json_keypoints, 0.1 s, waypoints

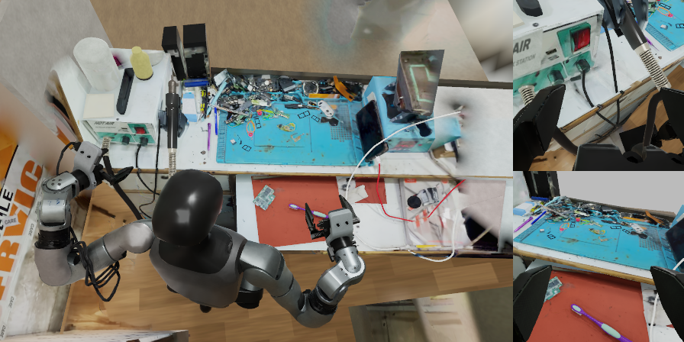R 181 -256 209, 84 45 -30, 47 -88 -1, 82. L 156 287 206, 76 -28 -59, -33 -94 1, 82. Camera -58 -142 1021, 32 8 -94, 26 -97 0
{"right": {"points": [80.1, -309.9, 245.6, 157.3, -211.2, 209.7, 204.8, -301.2, 208.7]}, "left": {"points": [64.5, 320.3, 277.0, 138.6, 239.0, 207.0, 172.6, 335.0, 205.6]}}

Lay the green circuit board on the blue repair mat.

{"right": {"points": [103.3, -293.3, 234.7, 166.9, -190.4, 186.3, 223.7, -274.8, 188.6]}}
